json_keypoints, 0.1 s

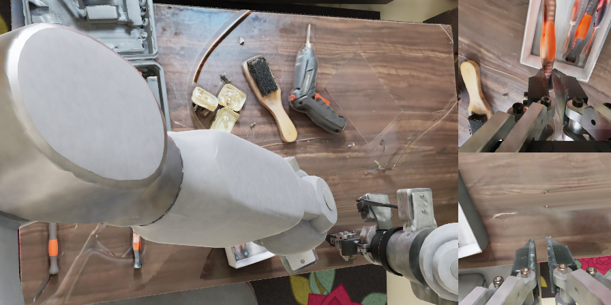R 205 -284 92, 0 0 -100, 6 -100 0, 12. L 302 -132 81, 10 -25 -96, -39 88 -27, 10. Camera 306 200 867, 6 -35 -93, -2 -94 35
{"right": {"points": [204.7, -283.3, 212.5, 204.2, -267.3, 92.5, 206.1, -299.7, 92.5]}, "left": {"points": [290.4, -101.4, 196.5, 296.1, -118.5, 77.0, 307.8, -144.6, 84.9]}}

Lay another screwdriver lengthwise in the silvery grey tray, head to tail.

{"right": {"points": [204.9, -283.1, 212.7, 204.4, -266.9, 92.6, 206.5, -299.7, 92.7]}, "left": {"points": [292.8, -104.0, 195.9, 298.6, -126.0, 77.3, 306.6, -149.2, 84.8]}}
